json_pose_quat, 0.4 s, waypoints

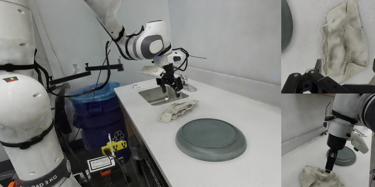R 519 265 114, 15 10 -98, -30 95 6, 88. Camera 187 -449 404, 23 92 -31, 94 -30 -16
{"arm": {"position": [0.519, 0.265, 0.114], "rotation": [0.080, -0.148, 0.985, 0.041], "gripper": 0.088}}

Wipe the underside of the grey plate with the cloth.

{"arm": {"position": [0.528, 0.299, 0.103], "rotation": [0.067, -0.152, 0.986, 0.007], "gripper": 0.087}}
